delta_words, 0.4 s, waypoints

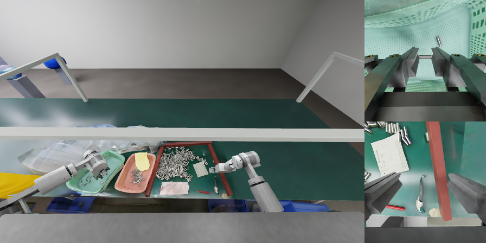R 248 863 380, 0 96 29, 100 0 1, 74. L -578 904 374, -27 96 7, -53 -8 -84, 22. Base. Camera 966, 0 70 72, 100 1 0

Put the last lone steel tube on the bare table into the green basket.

R tipaway 0 L left 4 down 3 near 2 ccw 1 close 5 B500500501
